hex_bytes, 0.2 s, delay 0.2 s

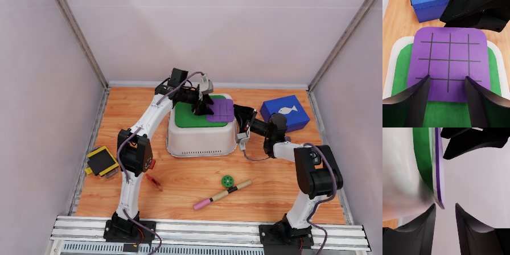R 179 779 547, -88 0 47, 0 -100 0, 26. L 75 765 553, 94 35 0, -1 2 -100, 48. Camera 970, -1 86 51, 100 1 0

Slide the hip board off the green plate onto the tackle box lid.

8017FE805800800800B4180A7FD7FF800800800714
